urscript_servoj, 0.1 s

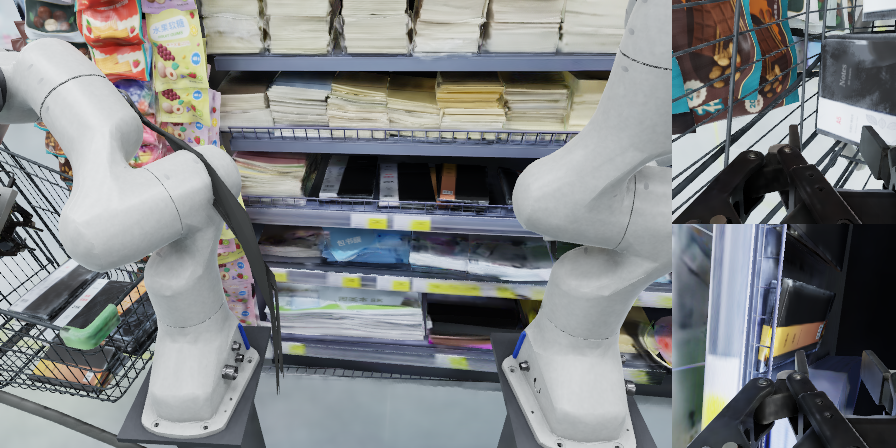R joints -14 -2 -9 -168 141 131 -81, 417 -383 110, 86 15 -48, 47 8 88, 44. L joints 52 57 20 -83 -66 117 32, 374 895 -18, 55 -24 -80, -78 19 -59, 48. Camera -525 -3 700, 80 9 -59, 8 -100 -5
servoj([-0.2489, -0.0391, -0.1630, -2.9336, 2.4604, 2.2882, -1.4197]) # right
rq_move(127) # right
servoj([0.9147, 0.9870, 0.3556, -1.4570, -1.1509, 2.0426, 0.5520]) # left
rq_move(115) # left

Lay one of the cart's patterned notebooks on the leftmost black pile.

rq_move(126) # right
servoj([0.9163, 0.9845, 0.3624, -1.4610, -1.1414, 2.0396, 0.5418]) # left
